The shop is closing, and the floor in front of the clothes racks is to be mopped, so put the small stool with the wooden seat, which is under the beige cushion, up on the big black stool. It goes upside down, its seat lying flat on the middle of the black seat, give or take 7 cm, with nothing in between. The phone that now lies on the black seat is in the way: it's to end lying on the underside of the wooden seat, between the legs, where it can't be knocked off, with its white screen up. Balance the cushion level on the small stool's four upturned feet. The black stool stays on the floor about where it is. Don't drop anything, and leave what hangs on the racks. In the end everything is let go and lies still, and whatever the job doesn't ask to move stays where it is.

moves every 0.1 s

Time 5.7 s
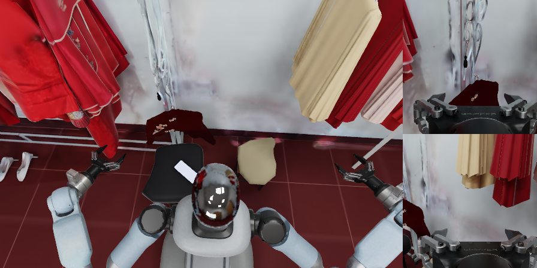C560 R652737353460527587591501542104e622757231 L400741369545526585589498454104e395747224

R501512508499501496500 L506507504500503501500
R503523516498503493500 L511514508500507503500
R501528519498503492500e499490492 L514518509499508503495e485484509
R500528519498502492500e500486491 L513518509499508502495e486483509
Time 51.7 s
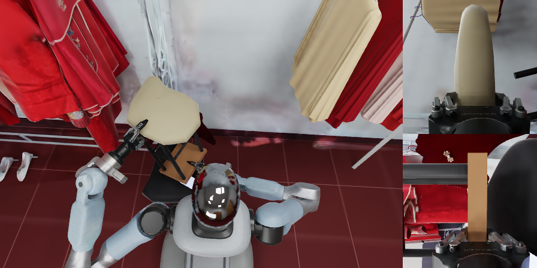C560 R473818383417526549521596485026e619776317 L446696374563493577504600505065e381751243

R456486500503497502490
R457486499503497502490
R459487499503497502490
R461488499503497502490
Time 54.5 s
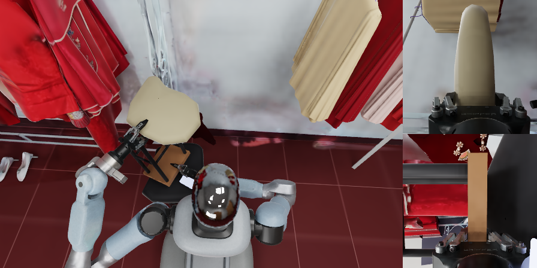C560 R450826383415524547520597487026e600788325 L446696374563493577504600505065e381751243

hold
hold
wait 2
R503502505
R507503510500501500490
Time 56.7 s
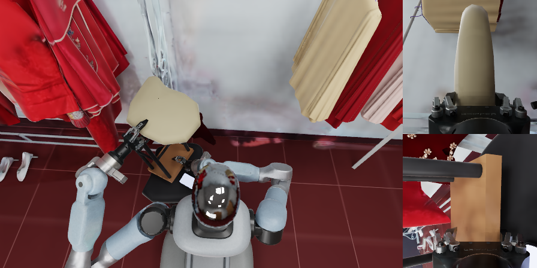C560 R457829388436567538557574464071e594776343 L446696374563493577504600505065e381751243

R518517492493501489500
R517516491494500490500
R516515491495500492500
R516515491496501494500
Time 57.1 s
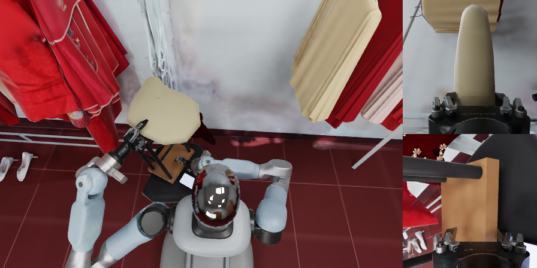C560 R460829386442574535563567461071e594773345 L446696374563493577504600505065e381751243

R518515490496501496500
R521515489497500497500e512504489
R523504487497500497500e516501489
R523492485496501497500
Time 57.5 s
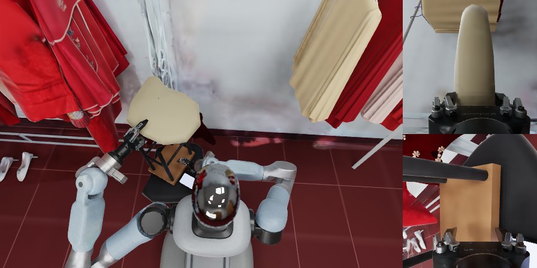C560 R465826383442574535563568461071e598772343 L446696374563493577504600505065e381751243

R524490484498500496500
R527496484499499495500
R525505482502495494500
R524511482505493493500
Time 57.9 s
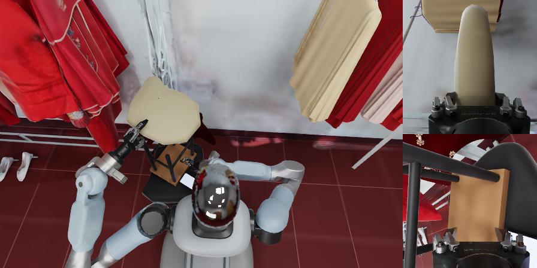C560 R471817379441572537566569470071e605767341 L446696374563493577504600505065e381751243

R524519479507491491500
R524522479508489491500
R524524479508489491504
R526525481508490490500
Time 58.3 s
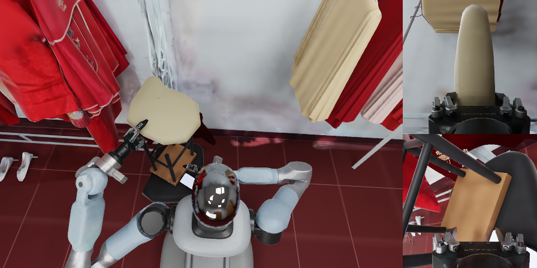C560 R476817373439568540573568495073e612762338 L446696374563493577504600505065e381751243

R525524480508490490505
R525524481509491491500
R525524481509491491500
R526525481508490490500
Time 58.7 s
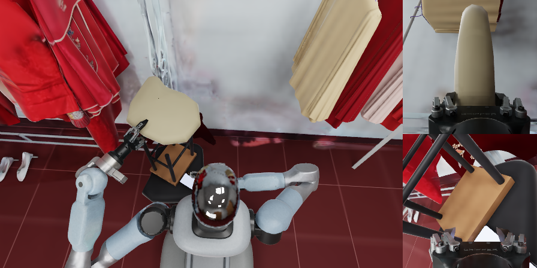C560 R481818367437564543576561520077e619758334 L446696374563493577504600505065e381751243

R526524482508490490500
R527524483509491491500
R526524483509491491505e517494481
R527525483508492490505
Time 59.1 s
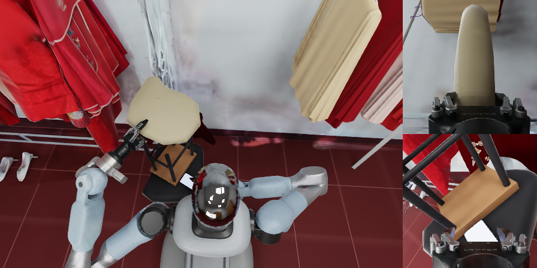C560 R486818361434560545575549545079e625753328 L446696374563493577504600505065e381751243

R527525483508492491505
R527525483509491491500
R527524485509492491500
R527523485509492491500
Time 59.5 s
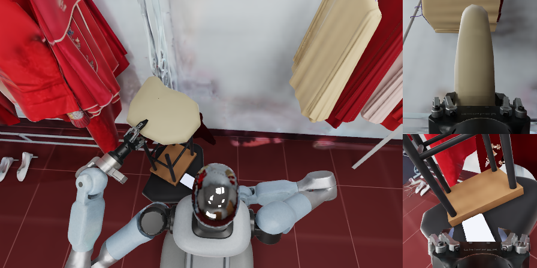C560 R491819355430556544568534565083e631749321 L446696374563493577504600505065e381751243

R527523485510492491500
R528523486509492491500
R526523486508493491506
R525522491507496492506
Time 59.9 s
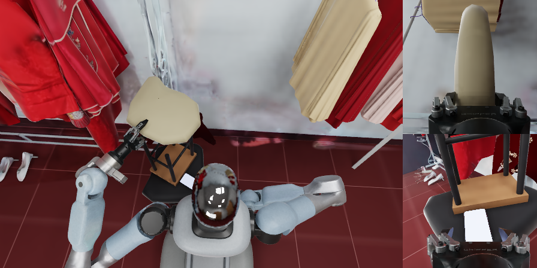C560 R496821349427553543558516580086e635745315 L446696374563493577504600505065e381751243

R522521491504497494500
R519520496501500495500
R518520499501501495500
R518518498502500495500
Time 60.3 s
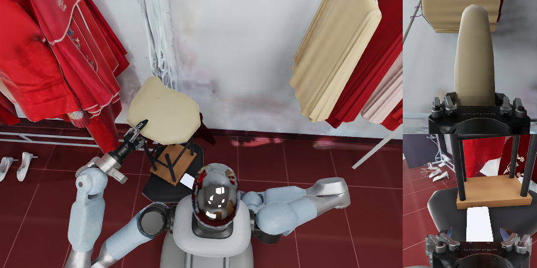C560 R498821346425552542553509584088e637743312 L446696374563493577504600505065e381751243

R519519497502500494500
R518519497502500495500
R518519496502499495500
R518519498501500495500
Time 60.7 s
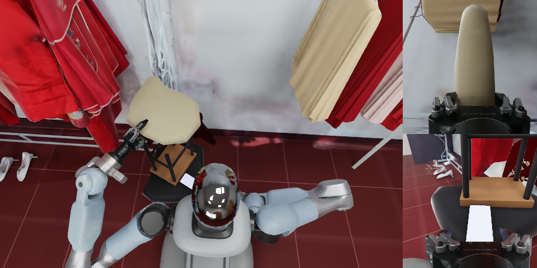C560 R500822344424551540548502588088e638741309 L446696374563493577504600505065e381751243

R516518501500503496500
R515517502499504496500
R514517501497504497500
R513517501497503497500
